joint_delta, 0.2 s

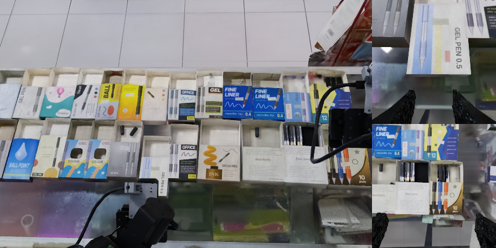R joints -6 77 72 -59 -2 -5, 316 -258 206, 44 -1 -90, -2 -100 0, 94. L joints -38 55 9 -9 -25 -30, 211 155 25, 66 1 -75, -1 -100 -2, 42. Camera -16 19 846, 47 6 -88, 3 -100 -5

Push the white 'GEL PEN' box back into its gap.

R500500500500500500501 L504510503509502505496
